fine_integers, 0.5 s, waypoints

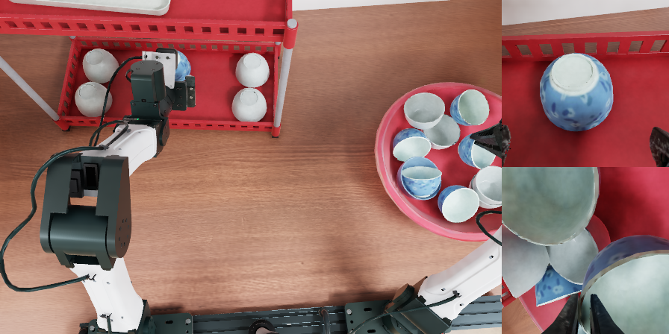R 341 -460 105, 37 45 -81, -64 -51 -58, 7. L 534 186 86, 82 -8 -57, -12 -99 -3, 86. Camera 33 38 899, 33 -2 -95, -6 -100 0
34136,-46016,10460,-22976,10616,-2111,675,53414,18581,8610,27484,-1900,14482,8584

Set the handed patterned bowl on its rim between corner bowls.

33935,-45767,12247,-22949,10579,-2285,0,53375,18728,8537,27502,-1860,14475,8554
